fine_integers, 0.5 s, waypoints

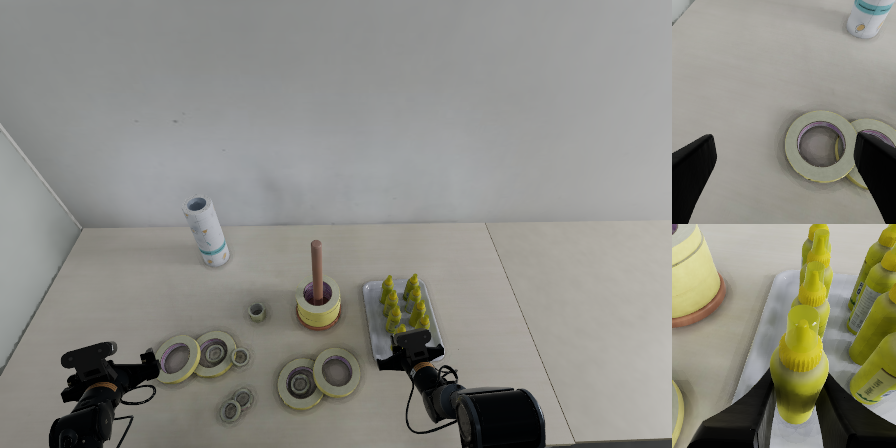R 286 -250 77, 83 17 -53, 20 -98 -1, 27. L 204 365 198, 71 26 -66, 31 -95 -4, 99. Camera -92 -54 963, 66 -4 -75, -4 -100 2
28618,-25010,7705,-26500,-2580,-14691,2717,20409,36461,19830,-26901,-4016,-12108,9922

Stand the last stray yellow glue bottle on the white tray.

29466,-25085,8756,-26257,-2484,-15223,0,20409,36463,19829,-26893,-4024,-12097,9942
